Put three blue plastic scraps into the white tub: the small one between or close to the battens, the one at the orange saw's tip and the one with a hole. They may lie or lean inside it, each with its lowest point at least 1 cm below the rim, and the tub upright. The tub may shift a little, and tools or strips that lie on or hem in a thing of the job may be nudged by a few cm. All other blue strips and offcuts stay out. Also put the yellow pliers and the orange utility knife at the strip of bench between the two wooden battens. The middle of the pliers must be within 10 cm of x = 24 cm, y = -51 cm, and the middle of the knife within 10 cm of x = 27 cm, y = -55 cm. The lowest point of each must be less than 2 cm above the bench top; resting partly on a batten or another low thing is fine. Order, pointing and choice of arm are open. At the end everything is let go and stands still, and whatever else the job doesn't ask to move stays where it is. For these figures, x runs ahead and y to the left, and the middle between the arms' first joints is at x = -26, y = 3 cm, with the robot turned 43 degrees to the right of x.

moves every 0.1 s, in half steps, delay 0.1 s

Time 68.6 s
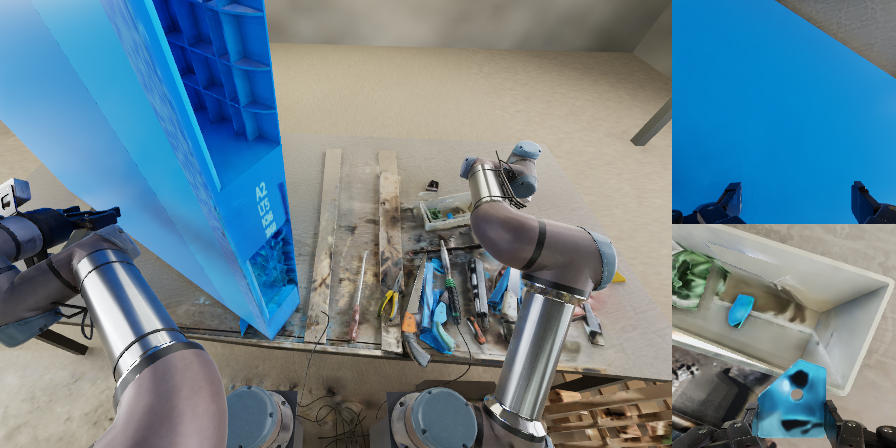C551 R655725451500600500584500554055 L365634367501556583400500502087

R421504572
R450504544
R474506522
R487506510
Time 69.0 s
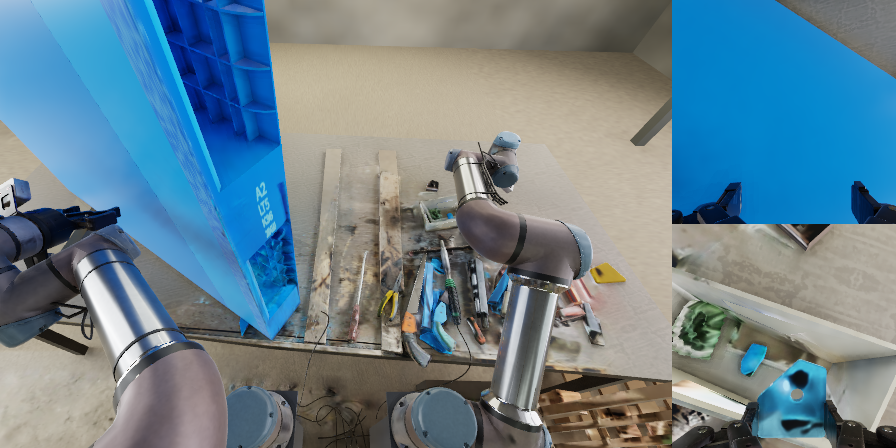C551 R645725459500600500583500556055 L365634367501556583400500502087

R494506505
R498506501
R500506500
R500504500
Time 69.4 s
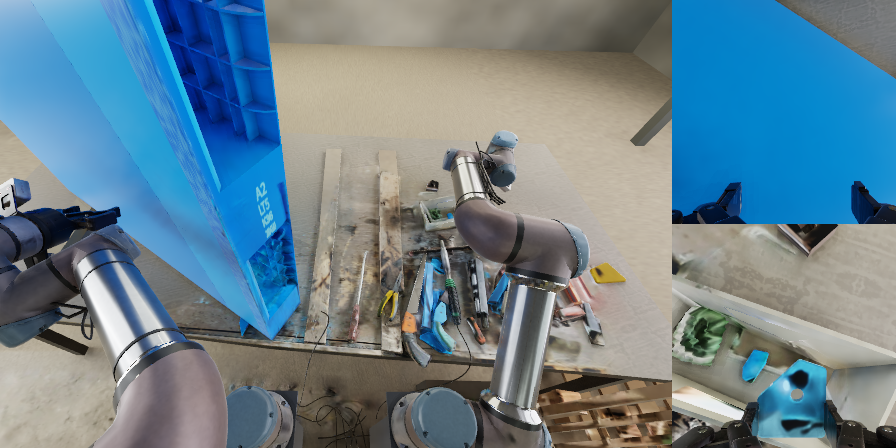C551 R645725460500600500583500556055 L365634367501556583400500502087

hold
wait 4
R500542500
R500618500
R500658500
